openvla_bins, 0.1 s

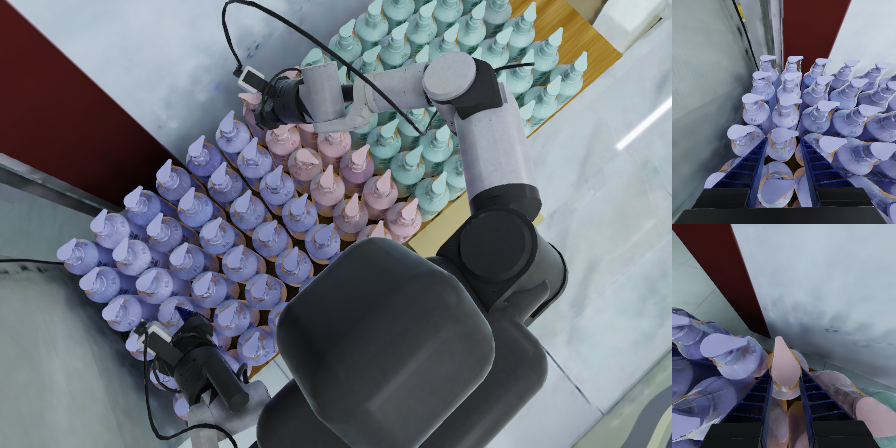R -182 -277 1103, -63 -19 75, 43 -89 14, 33. L -332 189 952, -61 -42 67, 66 -74 13, 50. Camera 1230, 0 -17 -99

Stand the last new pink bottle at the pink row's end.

128 128 128 128 128 128 0 128 128 128 128 128 128 124
